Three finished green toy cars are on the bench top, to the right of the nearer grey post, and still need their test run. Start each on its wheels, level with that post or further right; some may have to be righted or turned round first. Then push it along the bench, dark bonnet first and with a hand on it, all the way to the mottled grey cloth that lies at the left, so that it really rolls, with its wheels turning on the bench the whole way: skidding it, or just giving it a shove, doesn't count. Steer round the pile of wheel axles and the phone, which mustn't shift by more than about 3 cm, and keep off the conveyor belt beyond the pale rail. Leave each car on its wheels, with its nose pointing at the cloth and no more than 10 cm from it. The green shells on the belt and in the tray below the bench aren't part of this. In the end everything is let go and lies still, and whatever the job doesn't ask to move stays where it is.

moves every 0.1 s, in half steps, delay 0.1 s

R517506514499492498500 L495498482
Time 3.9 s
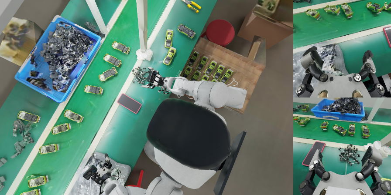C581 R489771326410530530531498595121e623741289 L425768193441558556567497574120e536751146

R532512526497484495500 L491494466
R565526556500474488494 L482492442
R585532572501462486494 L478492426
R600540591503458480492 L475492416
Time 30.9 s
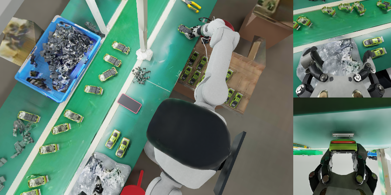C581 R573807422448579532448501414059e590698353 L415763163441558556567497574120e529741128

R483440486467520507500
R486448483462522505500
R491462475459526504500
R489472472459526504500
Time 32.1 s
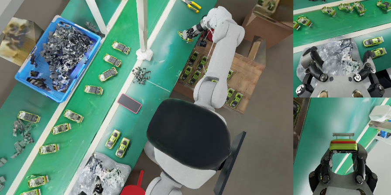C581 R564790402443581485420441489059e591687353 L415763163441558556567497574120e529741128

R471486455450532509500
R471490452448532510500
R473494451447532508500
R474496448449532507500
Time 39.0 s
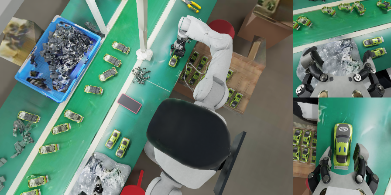C581 R548807373482582447405499532065e594713349 L415763163441558556567497574120e529741128

R501498502499500498488
R500498500500500500488
R500498500500500500489e497490504
R501498502500500500494
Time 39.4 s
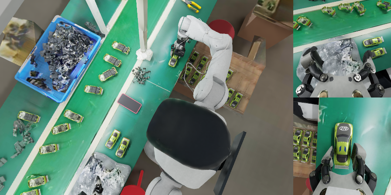C581 R548807373482582446405500531054e594713349 L415763163441558556567497574120e529741128

R502498504502500499494
R502498504502500499494
R501498502500500500504
hold
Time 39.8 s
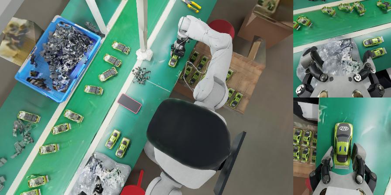C581 R548807373482583446405500531054e593712350 L415763163441558556567497574120e529741128

hold
hold
hold
R494500485
R488500470
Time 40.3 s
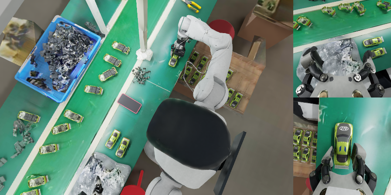C581 R548807373482582446405500531054e594711350 L415763163441558556567497574120e529741128

R481500444
R476502427
R470502403
R468504392499496498500
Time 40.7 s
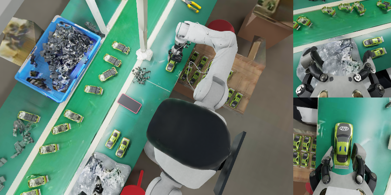C581 R542806361480583447405499533054e597706350 L415763163441558556567497574120e529741128

R467504386498494496500
R468506387500496496500
R467506386
R469506385
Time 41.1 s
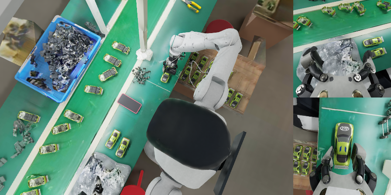C581 R532807339481583447405499532054e598701350 L415763163441558556567497574120e529741128

R470506387499496498500
R469508385497496499500
R466508384
R467508386
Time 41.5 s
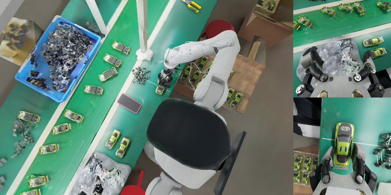C581 R523807317481583447405498531054e598706349 L415763163441558556567497574120e529741128

R468508387
R468508387498496496500
R467508386
R467508386
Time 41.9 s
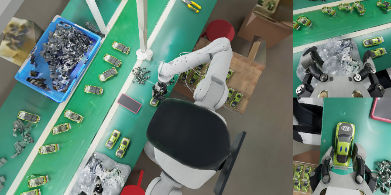C581 R514807295481583447405498531055e594720346 L415763163441558556567497574120e529741128

R467508386
R468508387
R468508387e443572463
R468508387501496497504e436568458
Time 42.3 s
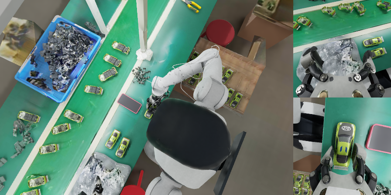C581 R504807273481582446405498531055e586737339 L415763163441558556567497574120e529741128

R468508387501494497500
R467508388498494496500
R467510388
R467510390
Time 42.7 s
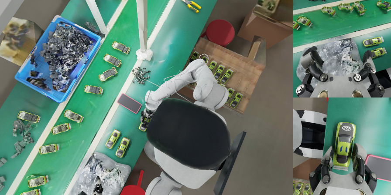C581 R495807250482582446404498529056e573750328 L415763163441558556567497574120e529741128

R468510392501500497500
R467510393
R469512396503504496500
R470512403503508496500
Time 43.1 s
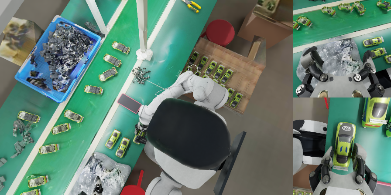C581 R486807228481582446405498531056e560759312 L415763163441558556567497574120e529741128

R478512418500506496500
R484512433500506496500
R490512453503504496500
R497512465503502496500
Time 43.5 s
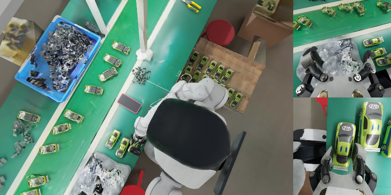C581 R478807213478582447407499537056e552761299 L415763163441558556567497574120e529741128

R507506483503500496514
R511500494501500497513
R508500498499500498509
hold
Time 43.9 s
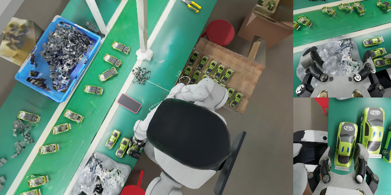C581 R478807209478582448407499538067e550762296 L415763163441558556567497574120e529741128

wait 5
R503478505
R506458511
R511430533501500502510
R518412558501500502510
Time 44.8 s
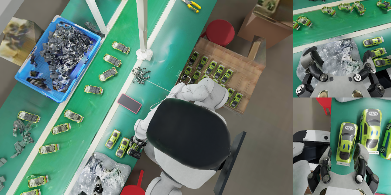C581 R480802211479583448407501537070e551761297 L415763163441558556567497574120e529741128

R517412561499500503515
R515424558499502503510e492478566
R512446543501502502509e483474564
R506464536504500503505
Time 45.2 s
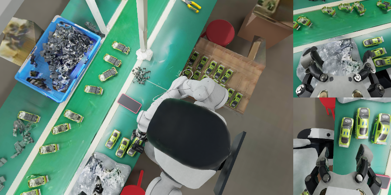C581 R485786222479582447407501538086e552759307 L415763163441558556567497574120e529741128

R504482516
R498494505e493492513
Re494494510
hold
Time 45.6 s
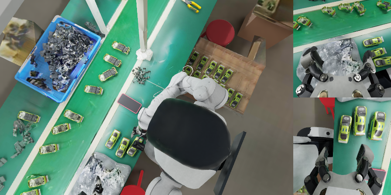C581 R485782226479582448407500538090e550757312 L415763163441558556567497574120e529741128

hold
hold
hold
hold
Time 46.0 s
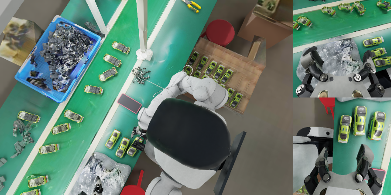C581 R485782226479583448407500538090e550757312 L415763163441558556567497574120e529741128

hold
hold
hold
hold
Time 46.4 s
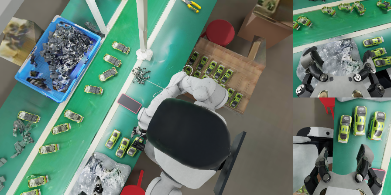C581 R485782226479583448407500538090e550757312 L415763163441558556567497574120e529741128

hold
hold
hold
hold
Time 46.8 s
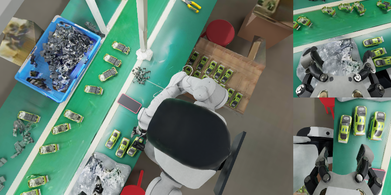C581 R485782226479583448407500538090e550757312 L415763163441558556567497574120e529741128

done
